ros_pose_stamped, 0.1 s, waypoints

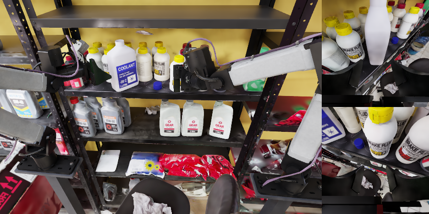R 308 -52 69, 85 37 -37, 37 -93 -7, 62. L 324 281 102, 75 -66 -6, -66 -75 1, 80. Camera -381 -48 460, 80 10 -59, 12 -99 -1
right_pose: {position: {x: 0.3084, y: -0.0518, z: 0.0690}, orientation: {x: -0.815, y: -0.139, z: -0.546, w: 0.134}}
right_gripper: {position: 0.0620}
left_pose: {position: {x: 0.3239, y: 0.2815, z: 0.1025}, orientation: {x: 0.683, y: -0.255, z: 0.639, w: 0.245}}
left_gripper: {position: 0.0804}

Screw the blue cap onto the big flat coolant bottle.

right_pose: {position: {x: 0.3242, y: 0.0241, z: 0.0605}, orientation: {x: -0.838, y: -0.037, z: -0.543, w: 0.023}}
right_gripper: {position: 0.0612}
left_pose: {position: {x: 0.3241, y: 0.2815, z: 0.1035}, orientation: {x: 0.682, y: -0.259, z: 0.638, w: 0.249}}
left_gripper: {position: 0.0806}
